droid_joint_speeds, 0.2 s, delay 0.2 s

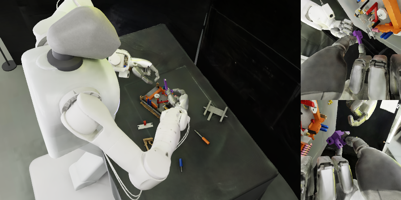R joints 51 -54 16 96 -43 -6 0, 446 -49 150, -5 97 -23, -86 7 50, 20, tips -47 -81 196, -44 -108 196, -27 -77 97, -8 -80 92, 11 -86 81. L joints 91 -53 -38 117 -51 -50 -7, 395 40 152, 17 -81 -56, 96 26 -9, 15, tips -44 81 193, -45 103 191, -27 78 98, -5 79 94, 13 85 84. Camera -59 -776 1223, 29 53 -80, 89 -46 1

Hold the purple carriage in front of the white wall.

[0.20, 0.02, -0.18, -0.24, -0.91, 0.12, 0.52, 1.00, 0.000, 0.000, 0.000, 0.000, 0.000, 0.000, 0.000, 0.000, 0.000, 0.000, 0.000, 0.000, 0.000, 0.000, 0.000, -0.07, -0.02, 0.06, 0.00, -0.05, 0.02, -0.03, 0.82, 0.000, 0.000, 0.000, 0.000, 0.000, 0.000, 0.000, 0.000, 0.000, 0.000, 0.000, 0.000, 0.000, 0.000, 0.000]
